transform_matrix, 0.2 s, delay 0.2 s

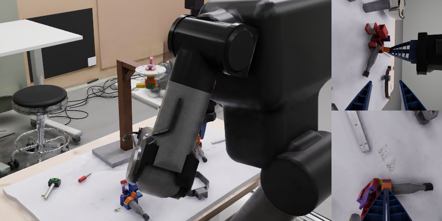R 361 -219 57, 0 0 -100, -87 50 0, 1. L 308 -70 104, 35 -86 -36, 4 -37 93, 39. Camera -554 884 768, 65 -65 -40, -71 -70 0
right matrix: -0.495 -0.869 0.001 0.361 -0.869 0.495 0.001 -0.219 -0.001 -0.001 -1.000 0.057; gripper: 0.001
left matrix: 0.934 0.037 0.354 0.308 0.342 -0.371 -0.863 -0.070 0.099 0.928 -0.360 0.104; gripper: 0.039

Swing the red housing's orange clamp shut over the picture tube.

right matrix: -0.503 -0.864 0.007 0.366 -0.864 0.503 -0.006 -0.211 0.001 -0.009 -1.000 0.057; gripper: 0.002
left matrix: 0.935 0.037 0.354 0.307 0.341 -0.372 -0.863 -0.070 0.100 0.928 -0.360 0.104; gripper: 0.038
